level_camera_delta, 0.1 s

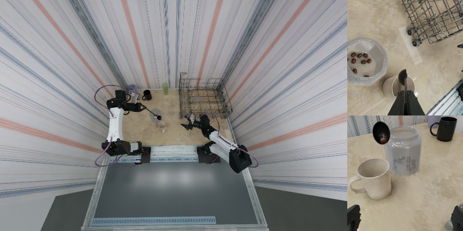R 82 776 388, -87 28 41, 43 1 90, 80. L -225 647 438, 64 66 39, 76 -51 -39, 3. Camera 954, -1 87 49, 100 1 0

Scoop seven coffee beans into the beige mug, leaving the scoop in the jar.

R500500500500500500501 L524537484502508508497
